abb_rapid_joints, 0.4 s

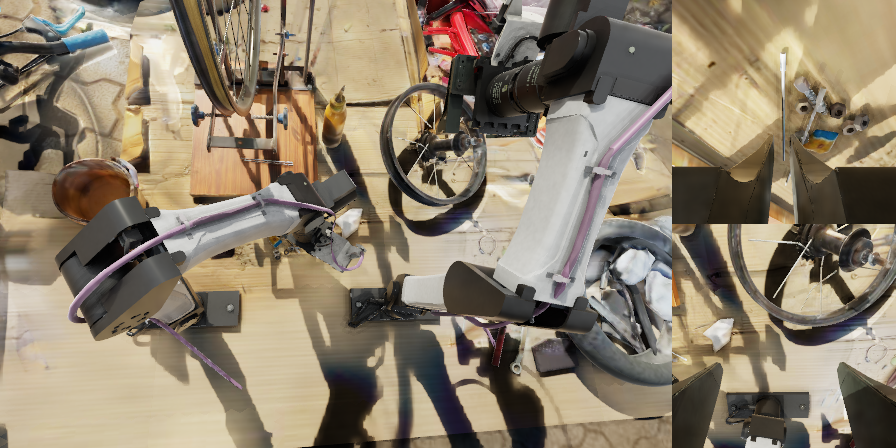R joints -12 87 114 -90 -5 -9, 275 -277 287, 48 0 -88, -2 -100 -1, 87. L joints -57 95 60 -52 7 67, 161 1 15, -7 -11 -99, -82 57 0, 11. Camera -6 0 712, 26 -13 -96, -3 -99 12
T_ROB_R: MoveAbsJ [-11.6,87.0,114.5,-89.6,-5.5,-9.2], vmax, fine, tool0;
T_ROB_R: g_MoveTo 87.0;
T_ROB_L: MoveAbsJ [-57.4,95.3,60.4,-51.9,7.1,67.4], vmax, fine, tool0;
T_ROB_L: g_MoveTo 11.3;

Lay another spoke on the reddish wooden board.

T_ROB_L: MoveAbsJ [-57.3,96.5,59.6,-50.6,6.9,67.4], vmax, fine, tool0;
T_ROB_L: g_MoveTo 10.6;
